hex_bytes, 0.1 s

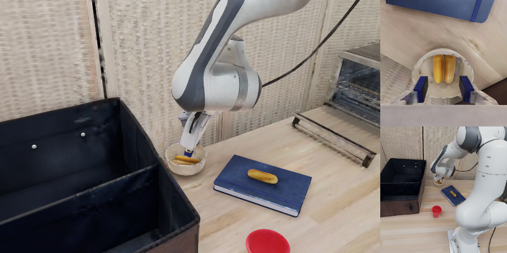R 6 482 744, -25 97 7, -31 -1 -95, 49. Camera 559, 0 50 87, 100 0 0

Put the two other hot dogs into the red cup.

8057FD85F800800800628
